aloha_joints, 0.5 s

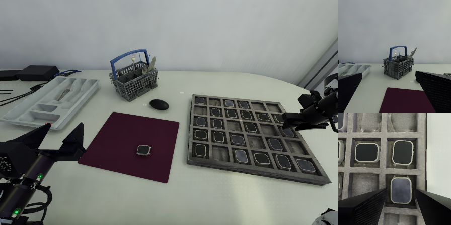R joints -30 110 73 -39 -6 -23, 348 -479 58, 21 -3 -98, -11 -99 0, 46. L joints 3 0 0 -1 1 -1, 241 296 202, 100 1 -4, 1 -100 2, 88. Camera 32 8 481, 69 1 -73, 1 -100 -1
[0.058, -0.003, 0.001, -0.017, 0.014, -0.018, 1.00, -0.531, 1.923, 1.268, -0.687, -0.110, -0.408, 0.52]

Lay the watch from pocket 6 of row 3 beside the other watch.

[0.058, -0.003, 0.001, -0.017, 0.014, -0.018, 1.00, -0.526, 1.956, 1.220, -0.617, -0.108, -0.404, 0.49]
